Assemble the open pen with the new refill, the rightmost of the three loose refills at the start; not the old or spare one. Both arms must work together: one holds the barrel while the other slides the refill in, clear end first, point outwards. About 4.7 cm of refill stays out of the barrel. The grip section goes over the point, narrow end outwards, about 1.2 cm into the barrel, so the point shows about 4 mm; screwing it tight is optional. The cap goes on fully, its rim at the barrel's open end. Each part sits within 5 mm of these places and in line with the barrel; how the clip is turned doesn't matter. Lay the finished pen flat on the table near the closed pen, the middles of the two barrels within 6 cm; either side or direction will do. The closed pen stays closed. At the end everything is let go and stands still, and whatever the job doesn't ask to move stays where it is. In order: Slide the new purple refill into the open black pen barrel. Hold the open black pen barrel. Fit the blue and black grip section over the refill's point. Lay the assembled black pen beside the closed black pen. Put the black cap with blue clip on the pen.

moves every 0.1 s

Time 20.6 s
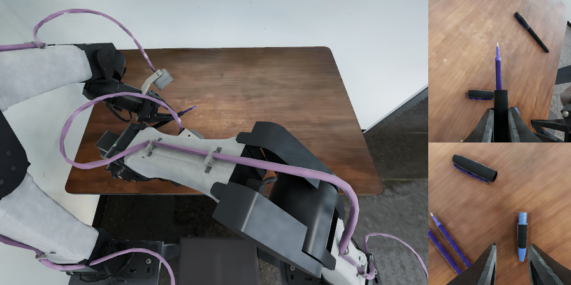C564 R477632297522590538578507438027 L472611322578563500540451422011

R518506497499502487500 L502498494493502495490
R518503498500501488500 L502498492493501495490
R516503498500501489500 L502498494494501495490
R515504499500500490500 L503498495494500495490
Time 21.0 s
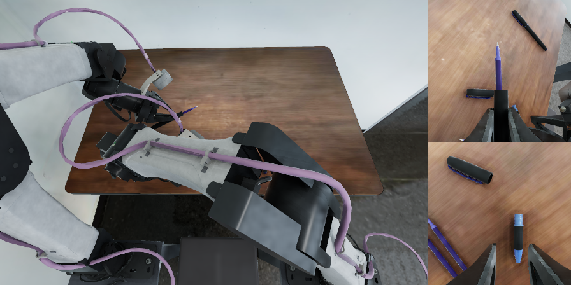C564 R478632297525589538578505437027 L472611321578563499539450422011

R515505498500500490500 L503498496494500495490
R513504498500500491500 L503498496495500495490
R510503498499500493500 L502498497496500496490
R506500499499500496500 L501498498498500498490
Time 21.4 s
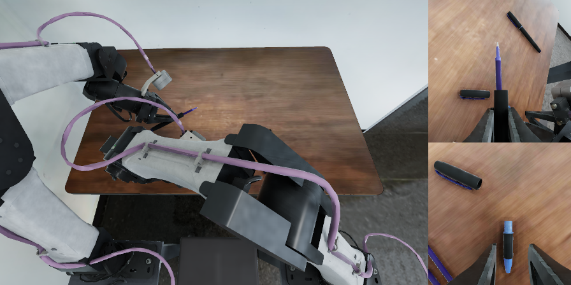C564 R481633296532587538578499437027 L473611320580560496537445425011

R503498500 L501498499
hold
hold
hold
